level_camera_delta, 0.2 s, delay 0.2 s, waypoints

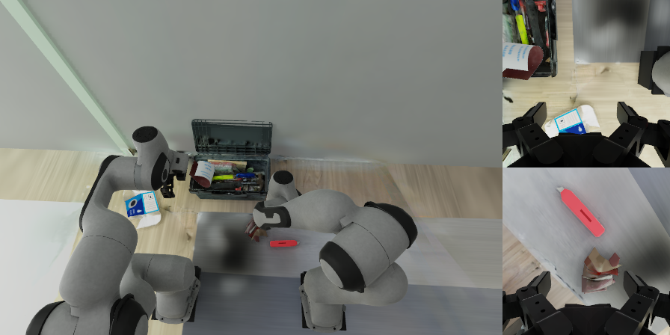R 90 1180 369, -5 99 -14, -66 -14 -74, 85. L -300 961 433, 0 100 -3, -4 -3 -100, 85. Camera 1357, 0 88 47, 100 1 0

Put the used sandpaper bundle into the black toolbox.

R462552474504515493500
